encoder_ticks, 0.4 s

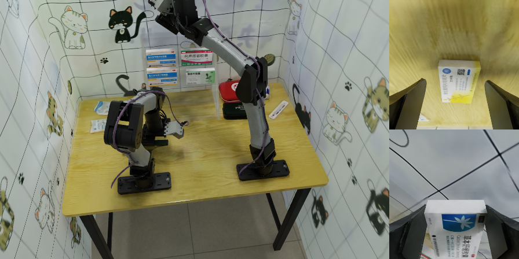R joints 41 110 125 -24 29 -43, 476 40 434, 97 19 -13, 23 -65 73, 74. L joints -18 69 38 -58 4 81, 167 197 50, 0 -8 -100, -99 17 -1, 78. Camera -692 134 1069, 66 -9 -74, -13 -99 0
2509,3301,3470,1779,2375,1558,74,1840,2838,2486,1392,2097,2975,78

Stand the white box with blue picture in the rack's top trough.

2513,3394,3609,1883,2432,1524,67,1840,2838,2486,1392,2097,2975,77
